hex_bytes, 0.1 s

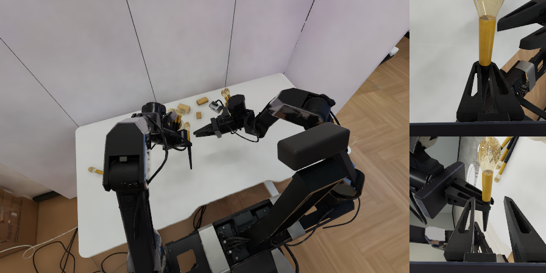R -24 633 433, -95 27 -16, 21 92 32, 36. L -62 648 394, 60 77 23, 80 -60 -8, 12. Camera 802, 0 83 55, 100 0 0

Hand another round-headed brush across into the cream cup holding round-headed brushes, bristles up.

800800800800800800A0F8008007F9800800800FFF
